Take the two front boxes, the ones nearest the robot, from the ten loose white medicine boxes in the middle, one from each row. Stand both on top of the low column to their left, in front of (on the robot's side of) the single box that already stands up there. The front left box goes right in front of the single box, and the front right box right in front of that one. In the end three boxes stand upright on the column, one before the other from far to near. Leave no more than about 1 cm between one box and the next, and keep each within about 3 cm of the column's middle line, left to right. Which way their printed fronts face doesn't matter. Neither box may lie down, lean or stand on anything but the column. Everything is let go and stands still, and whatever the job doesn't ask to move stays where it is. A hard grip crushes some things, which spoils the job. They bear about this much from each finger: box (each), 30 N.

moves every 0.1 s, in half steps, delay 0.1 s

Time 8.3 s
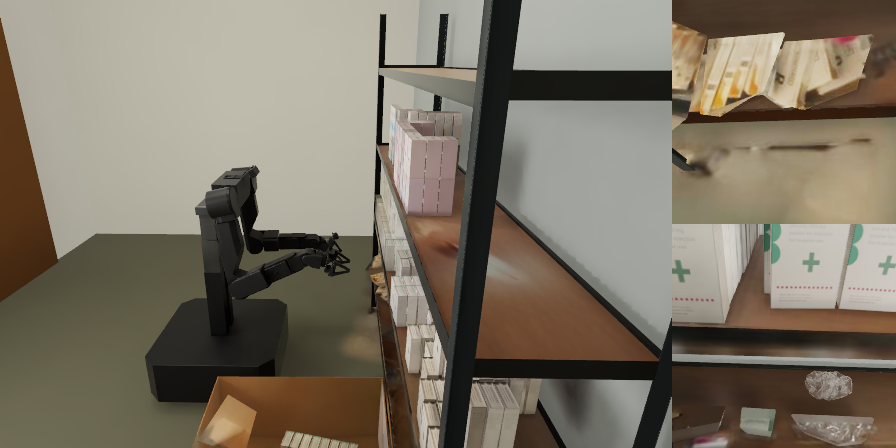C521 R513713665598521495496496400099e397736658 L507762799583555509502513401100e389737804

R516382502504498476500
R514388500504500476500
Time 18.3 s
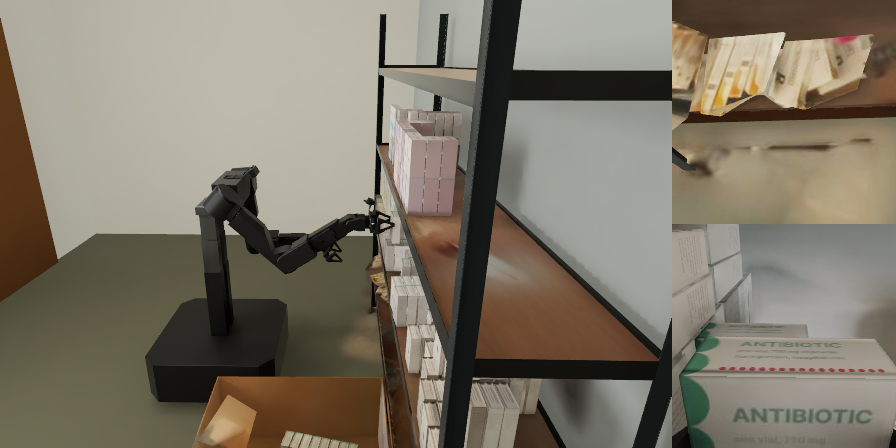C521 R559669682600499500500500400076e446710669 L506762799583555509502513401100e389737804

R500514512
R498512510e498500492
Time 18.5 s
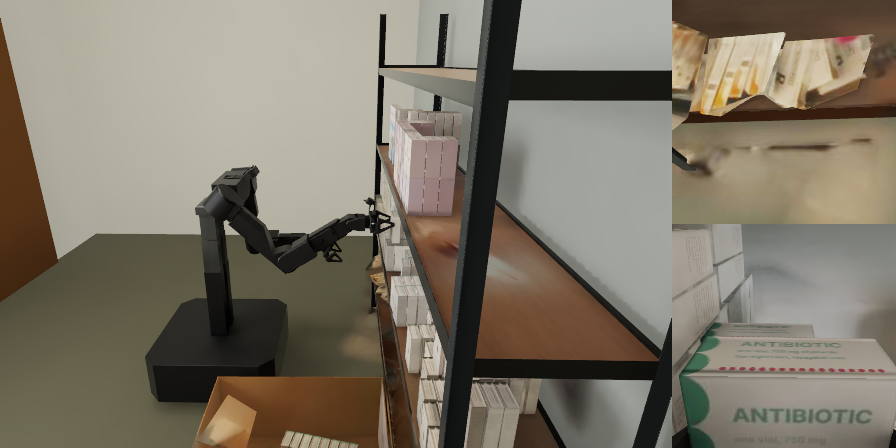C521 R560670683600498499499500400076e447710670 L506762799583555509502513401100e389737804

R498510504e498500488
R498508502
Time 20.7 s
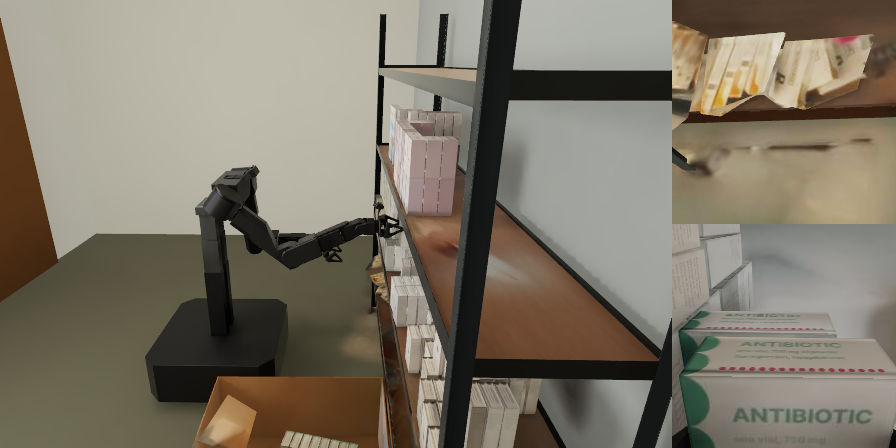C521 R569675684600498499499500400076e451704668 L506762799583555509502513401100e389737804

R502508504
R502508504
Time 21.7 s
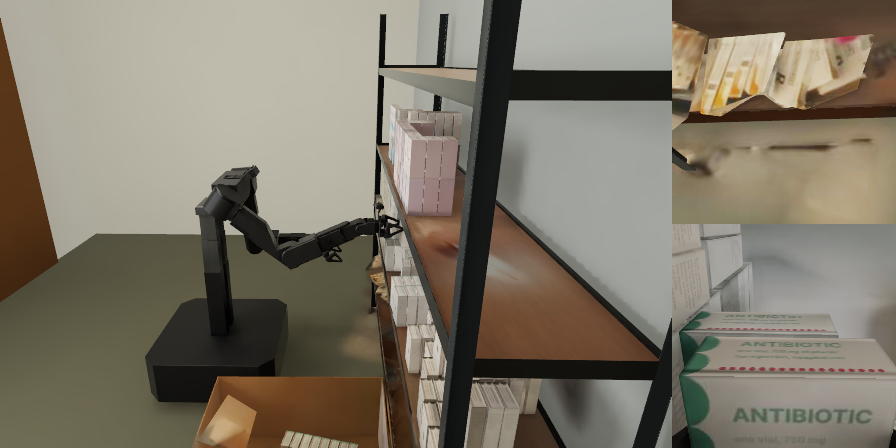C521 R570675684600498499499500400076e452704668 L506762799583555509502513401100e389737804

hold
hold
R500500500502500500520
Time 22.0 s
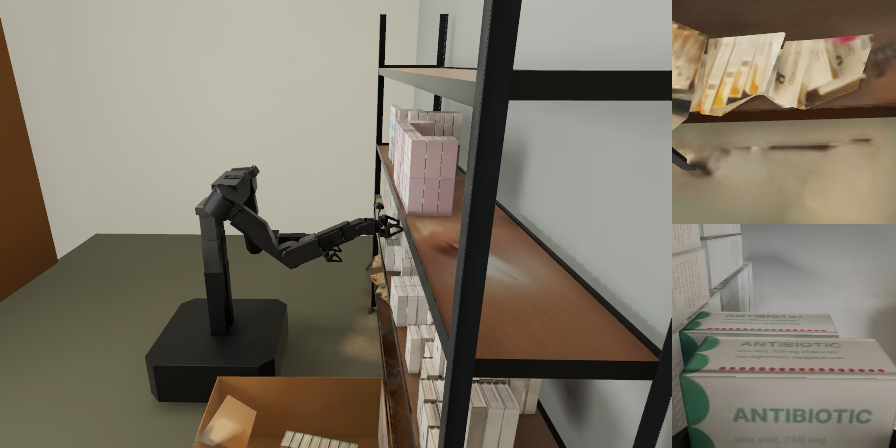C521 R570675684600498499499500400076e452704668 L506762799583555509502513401100e389737804

R500500500502500500520
R500496500500500500513
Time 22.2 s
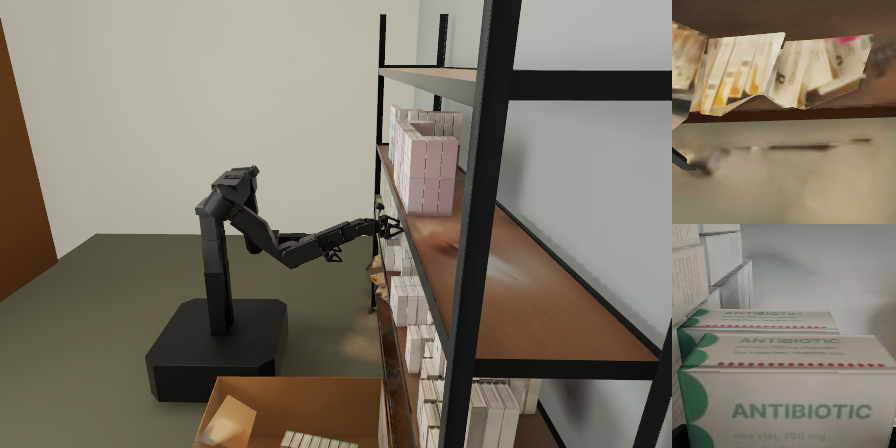C521 R570676684600499499499500400088e452704668 L506762799583555509502513401100e389737804

R498494500
R498494500
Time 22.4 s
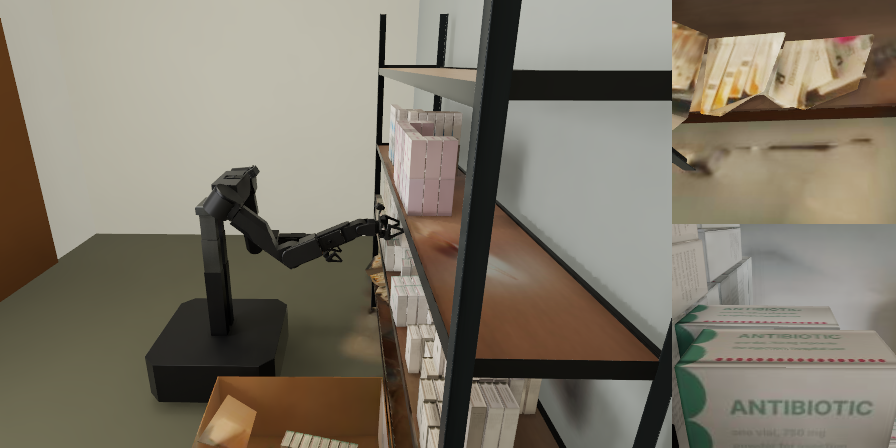C521 R570676684600499499499500400094e452704668 L506762799583555509502513401100e389737804

R498492500
R480494500
R464496501
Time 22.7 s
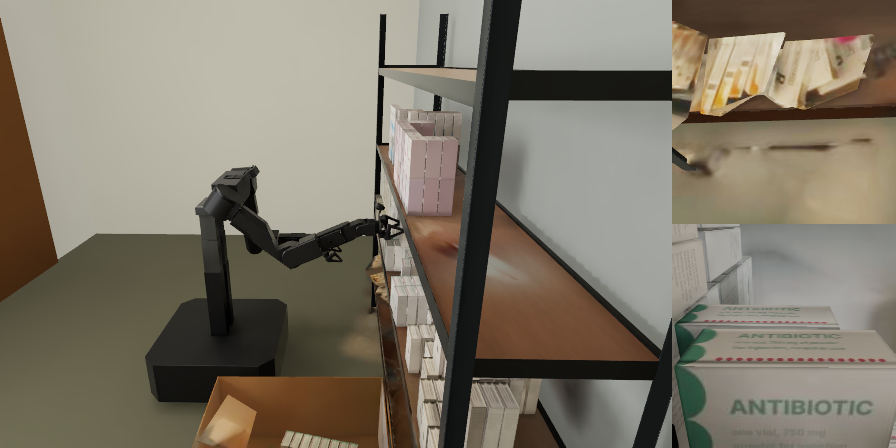C521 R570676684600499499499500400094e452704668 L506762799583555509502513401100e389737804

R440494499
R426492495
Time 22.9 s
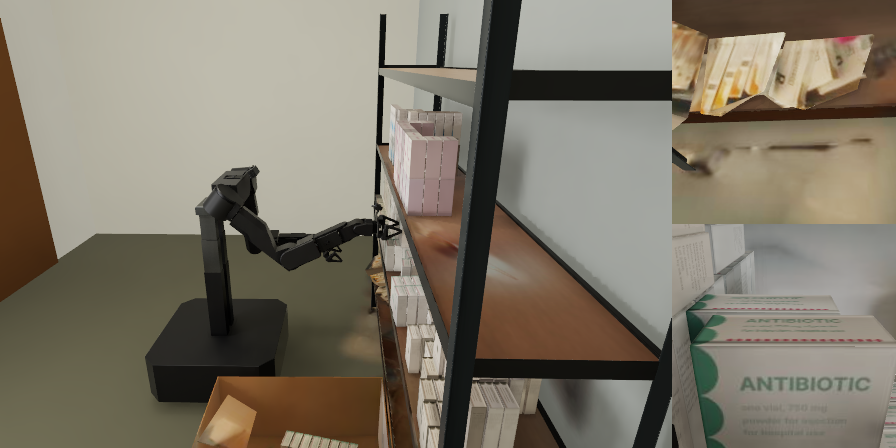C521 R566677685600501500500501400094e449707668 L506762799583555509502513401100e389737804

R434486491498500494500
R444494475498500494500
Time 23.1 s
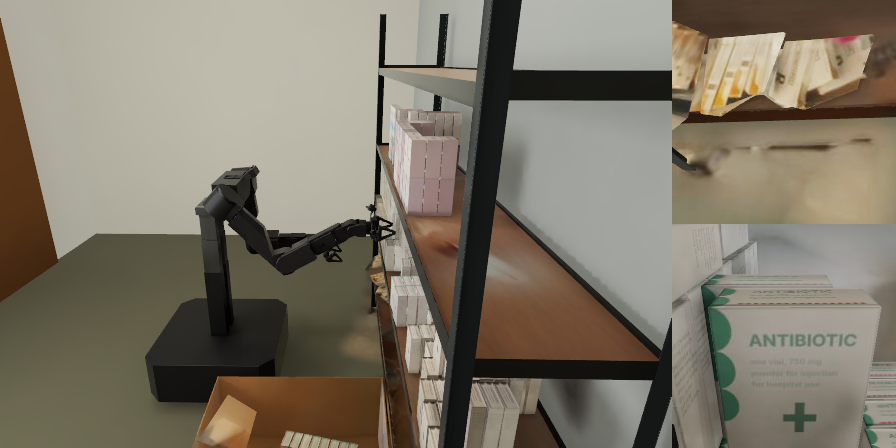C521 R561678685600502500500501400095e446711667 L506762799583555509502513401100e389737804

R449506457
R453516449
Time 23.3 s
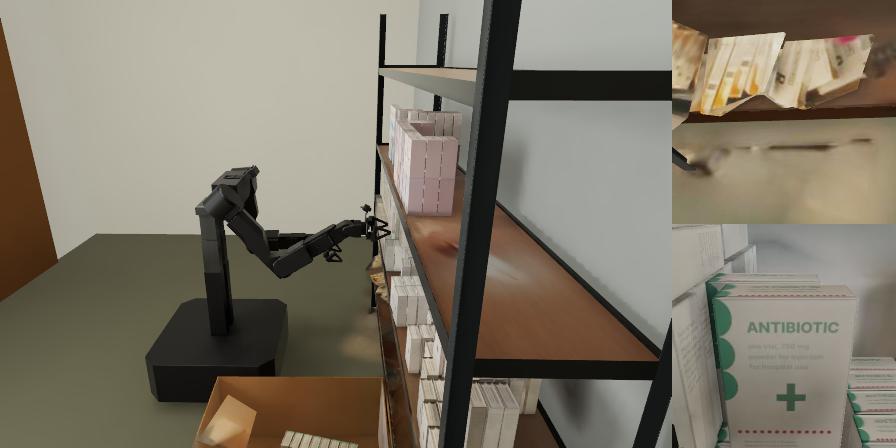C521 R556678684600501500500501400095e442714666 L506762799583555509502513401100e389737804

R467526439500504498500
R481526436500504496500
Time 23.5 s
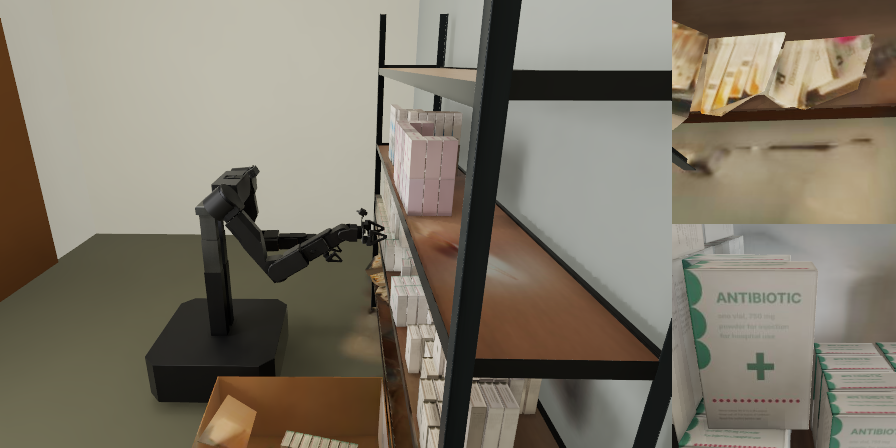C521 R551681678600501500500500400095e437718662 L506762799583555509502513401100e389737804

R487528430500506498500
R489536428500508500500
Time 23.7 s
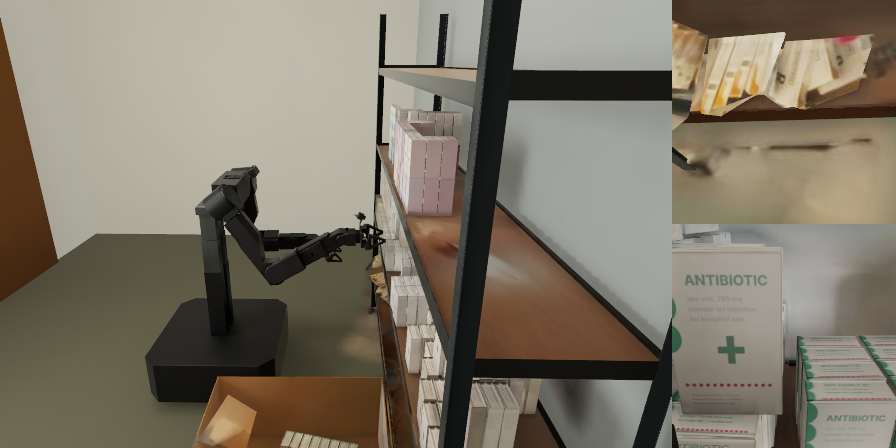C521 R549683672600499499499500400095e434719659 L506762799583555509502513401100e389737804

R489540430500508500500
R489544434500506502500
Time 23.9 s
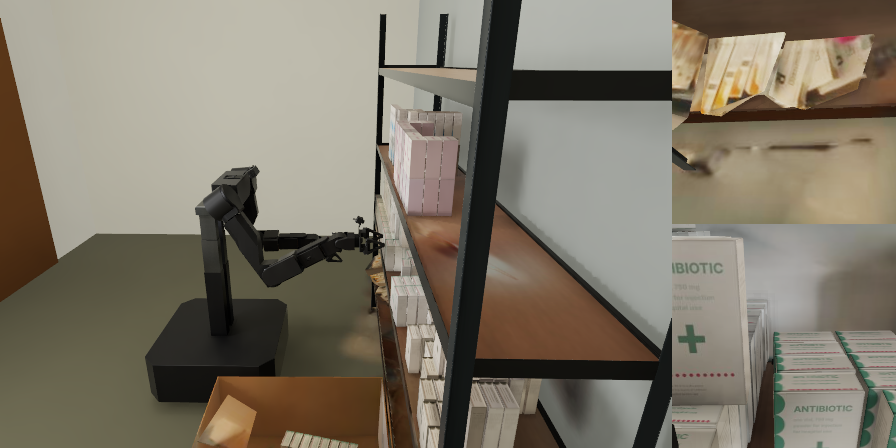C521 R548685667600498497497500400095e432720656 L506762799583555509502513401100e389737804

R491550430500506504500
R493550426500508504500
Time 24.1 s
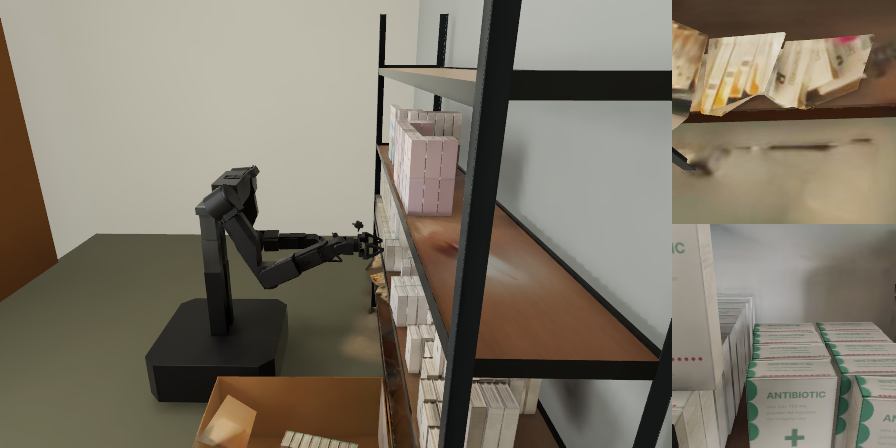C521 R547688662600497496496500400095e429721654 L506762799583555509502513401100e389737804

R493548426500508504500
R501548432500506504500
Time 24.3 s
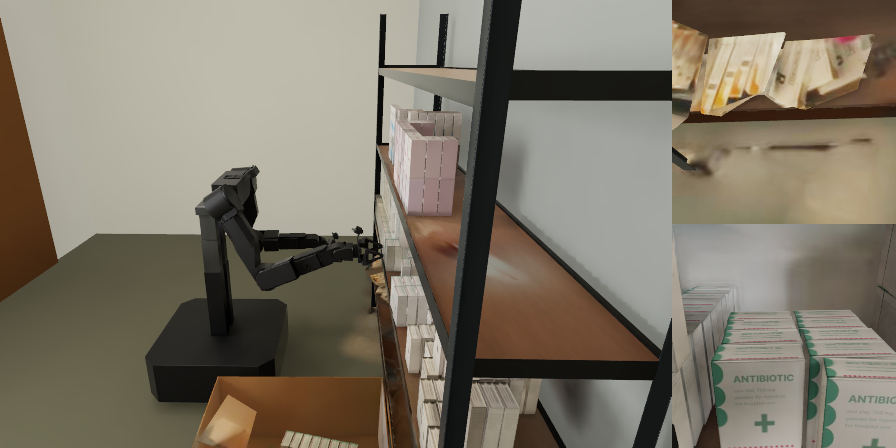C521 R547691656600497493493500400095e427721651 L506762799583555509502513401100e389737804

R509546438500506504500
R511544444502506504500
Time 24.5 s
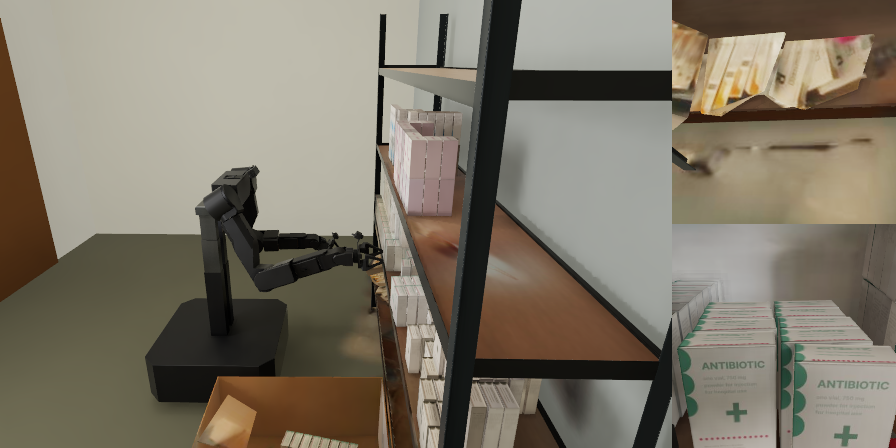C521 R547696649600498492492500400095e425721648 L506762799583555509502513401100e389737804

R509534456500506502500
R517520468
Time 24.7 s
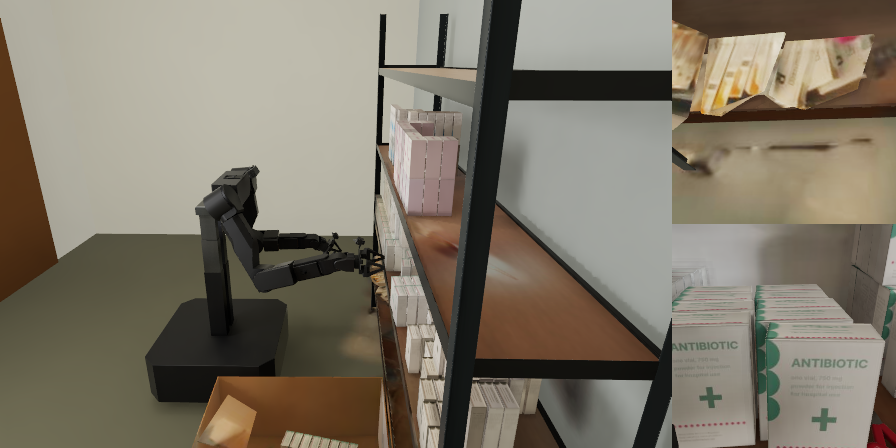C521 R548700645600499490490500400095e425721647 L506762799583555509502513401100e389737804

R524510480500504502500
R526500484
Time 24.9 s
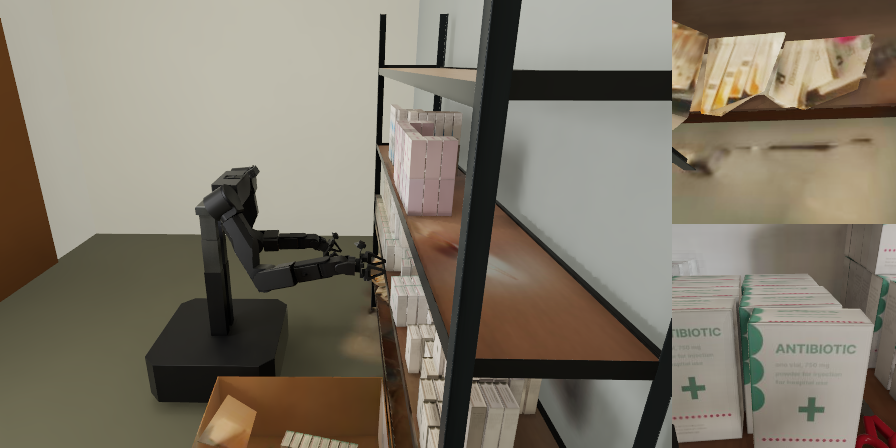C521 R549703642599499489489500401095e426720646 L506762799583555509502513401100e389737804

R520500492
R516508492500504502500
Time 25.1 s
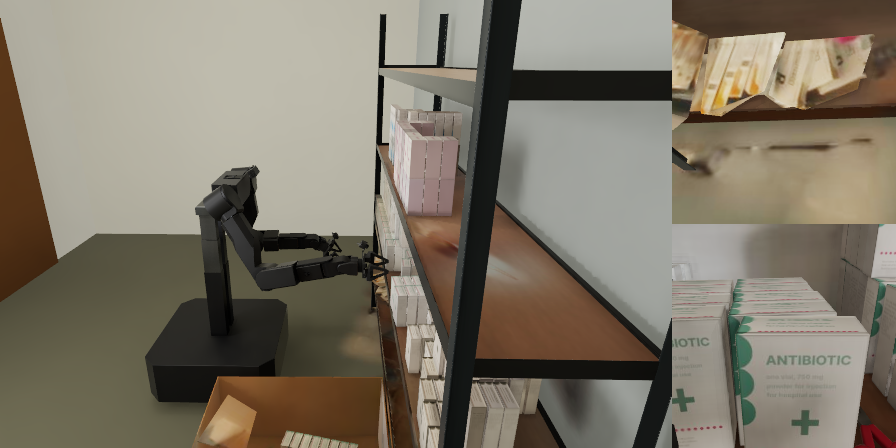C521 R551702641599499488488501401095e428718646 L506762799583555509502513401100e389737804

R516508494
R518504496
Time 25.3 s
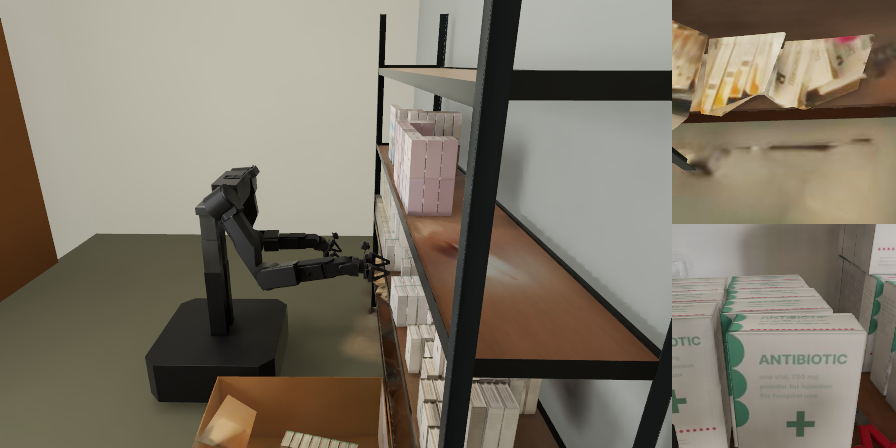C521 R553703640599499488488501401095e429718646 L506762799583555509502513401100e389737804

R518500496
R512502498
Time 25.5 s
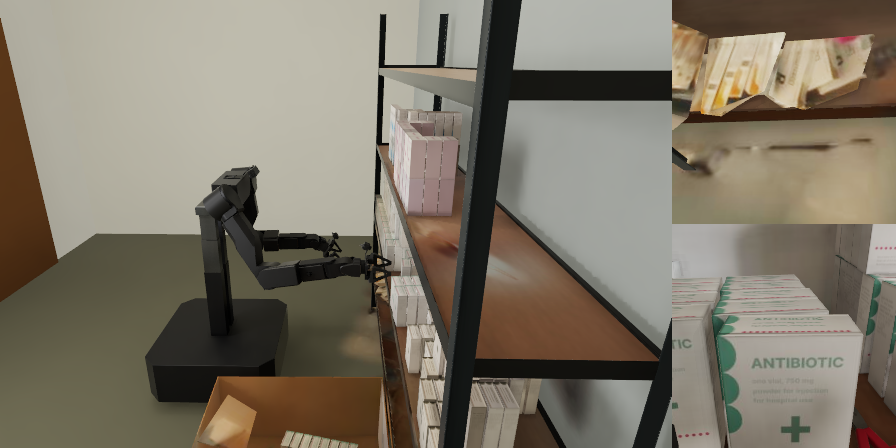C521 R554703639599499487487501401095e430717646 L506762799583555509502513401100e389737804

R506502500
R504502502
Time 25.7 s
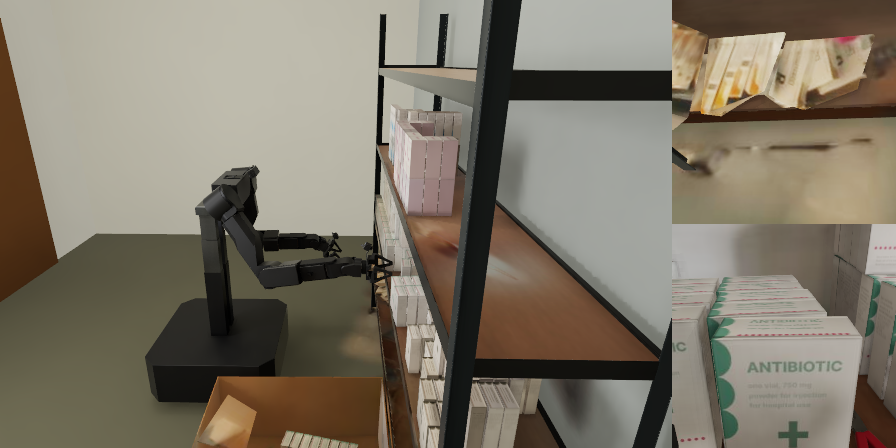C521 R555703639599499487487501401095e431716646 L506762799583555509502513401100e389737804

hold
hold
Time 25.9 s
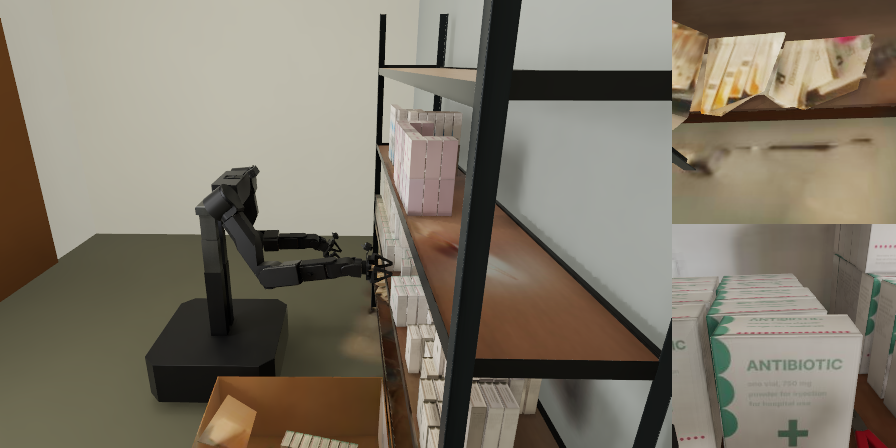C521 R555704639599500487487501401095e431716646 L506762799583555509502513401100e389737804

R502496502
hold
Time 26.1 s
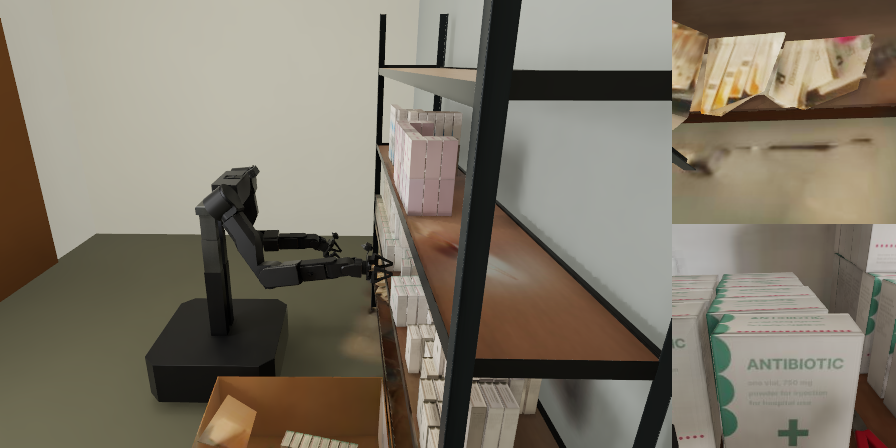C521 R555704639599500487487501401095e431716646 L506762799583555509502513401100e389737804

hold
hold
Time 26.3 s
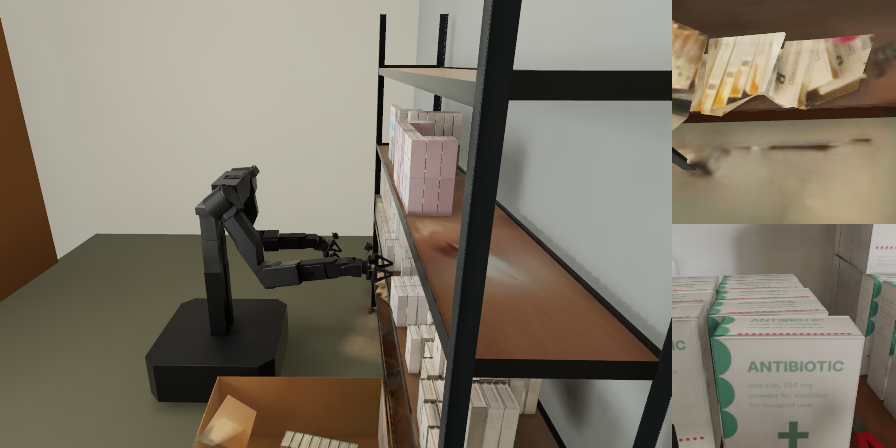C521 R555703639599500487487500401095e431716646 L506762799583555509502513401100e389737804

R520504498
R534508497500498500500
R530510495
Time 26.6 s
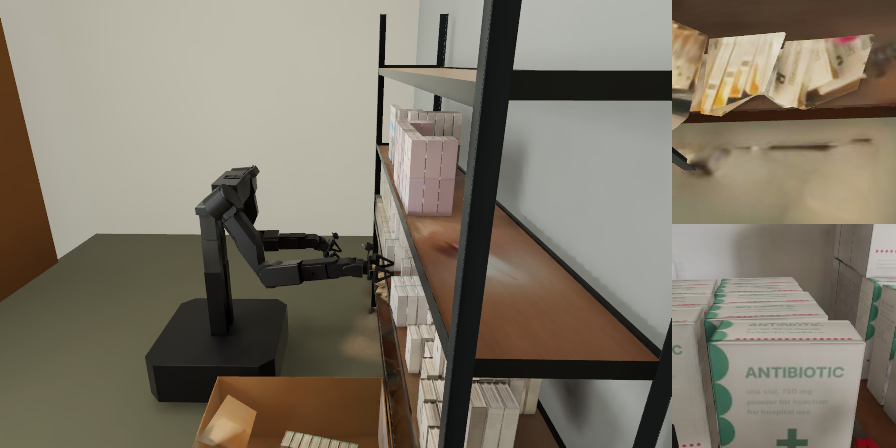C521 R557703639599498487487500401095e433715646 L506762799583555509502513401100e389737804

R524512496500498502500
R522514498
